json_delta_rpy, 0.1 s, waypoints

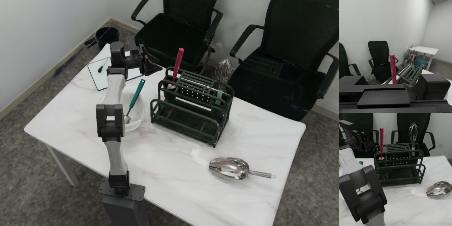R 473 -63 316, 46 -89 -4, -88 -46 6, 48. Camera -473 -314 1302, 58 12 -81, 21 -98 0

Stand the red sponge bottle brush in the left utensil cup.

{"done": true}
